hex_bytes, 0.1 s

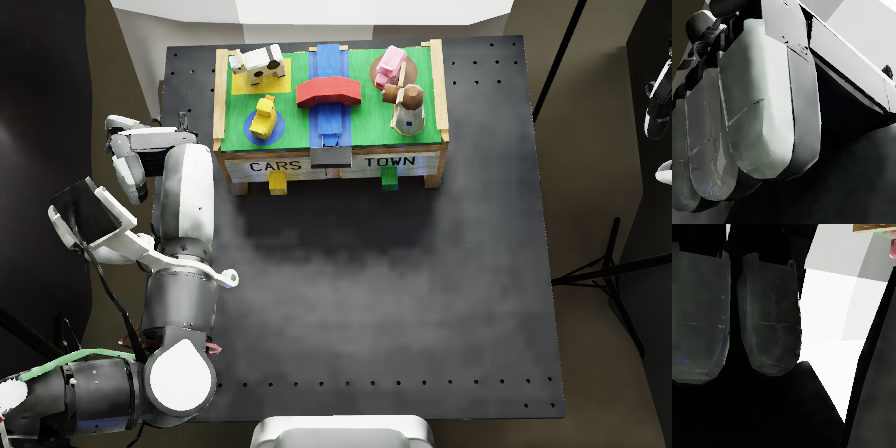R 296 683 331, -68 73 -11, 9 -6 -99, 30, tips 39 100 68, 41 44 74, 22 74 4, 36 74 -10, 49 73 -28. L -264 634 301, -84 33 43, 43 -8 90, 79, tips 22 -123 86, 20 -18 89, 23 -73 23, 39 -70 12, 57 -68 2. Camera 839, -4 94 35, 100 5 0

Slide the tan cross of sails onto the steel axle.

8008008008008008009C68008008008008008008008008008008008008008008008147E783B8008008001A1800800800800800800800800800800800800800800800
